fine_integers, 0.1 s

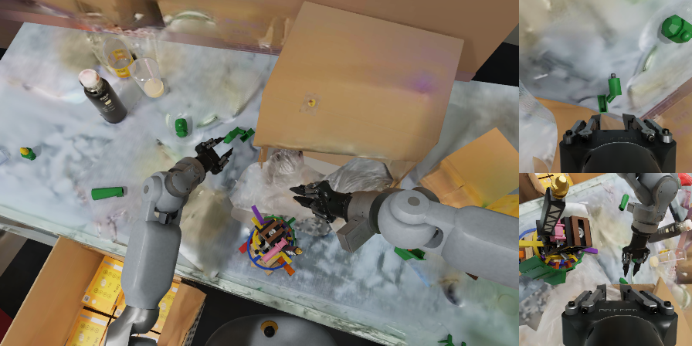R 419 -54 277, 41 57 -71, 66 35 66, 21. L 629 110 97, 66 -43 -62, 73 55 41, 34. Camera 151 36 1158, 34 -1 -94, -4 -100 0
41918,-5387,27712,13004,24930,11386,2102,62929,10959,9702,11813,18965,-174,3383

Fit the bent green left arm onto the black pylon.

42374,-5277,27471,13920,25172,11048,2145,64144,11072,9132,11222,19686,-255,3372
